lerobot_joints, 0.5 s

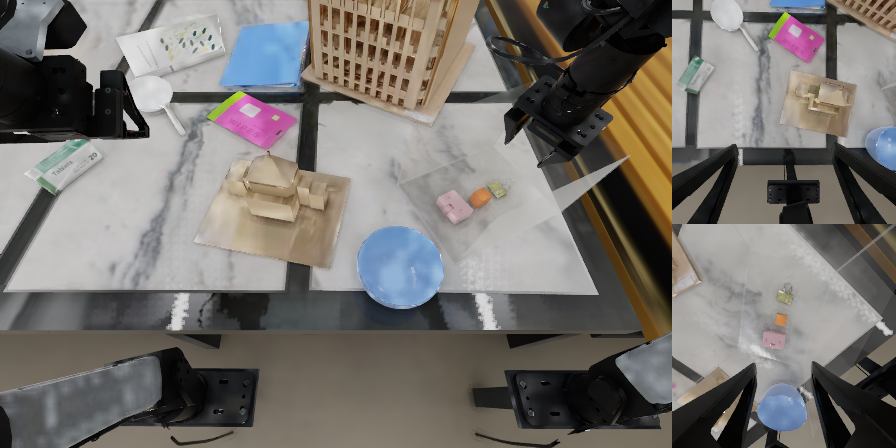R joints 17 102 102 -83 6 65, 342 -224 204, 16 -6 -99, -74 -66 -8, 58. L joints 14 77 98 -85 6 10, 270 357 306, 45 -1 -89, 3 -100 2, 98. Camera 2 77 556, 50 0 -87, 0 -100 0
{"right_j1.pos": 16.9, "right_j2.pos": 101.9, "right_j3.pos": 102.4, "right_j4.pos": -82.6, "right_j5.pos": 6.0, "right_j6.pos": 65.3, "right_grip.pos": 59, "left_j1.pos": 13.9, "left_j2.pos": 76.8, "left_j3.pos": 97.6, "left_j4.pos": -84.7, "left_j5.pos": 6.5, "left_j6.pos": 10.3, "left_grip.pos": 100}

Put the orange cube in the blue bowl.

{"right_j1.pos": 19.2, "right_j2.pos": 108.9, "right_j3.pos": 98.0, "right_j4.pos": -74.7, "right_j5.pos": 9.8, "right_j6.pos": 80.9, "right_grip.pos": 58, "left_j1.pos": 13.9, "left_j2.pos": 76.8, "left_j3.pos": 97.6, "left_j4.pos": -84.7, "left_j5.pos": 6.5, "left_j6.pos": 10.3, "left_grip.pos": 100}
